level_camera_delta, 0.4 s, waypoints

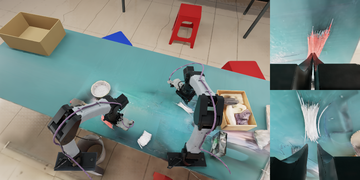R 332 904 470, 0 100 3, 70 -2 72, 16. L -161 941 360, -3 100 -4, -45 -5 -89, 0. Camera 978, 0 85 53, 100 0 0

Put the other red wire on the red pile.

R500500500500500500501 L485509499502523498499
